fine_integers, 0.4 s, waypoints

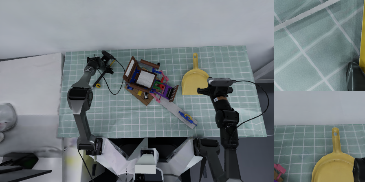R 289 -300 301, 87 1 -50, 1 -100 0, 0. L 491 257 16, 28 -10 -96, -58 -81 -8, 6. Camera 0 -11 1062, 30 6 -95, 1 -100 -6
28880,-30048,30096,-27126,-76,-15717,0,49099,25658,1634,29404,-9718,4645,637

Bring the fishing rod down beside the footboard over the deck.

28883,-30052,30115,-27128,-79,-15723,0,49560,25342,1986,29352,-9848,4818,0
